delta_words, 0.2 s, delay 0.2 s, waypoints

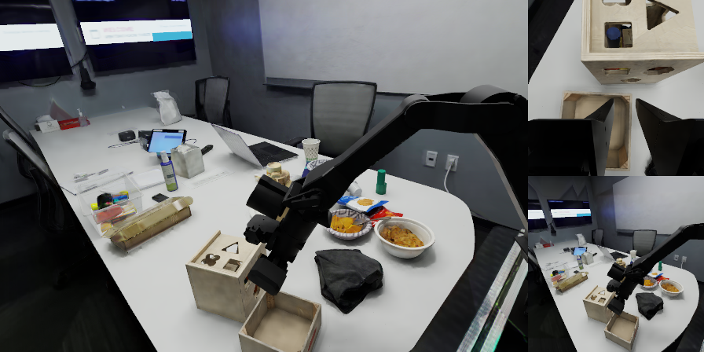R -30 444 475, -43 88 20, 42 0 91, 25. Camera 575, -4 42 91, 100 10 0

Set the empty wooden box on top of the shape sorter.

R right 58 down 39 near 14 cw 2 open 1
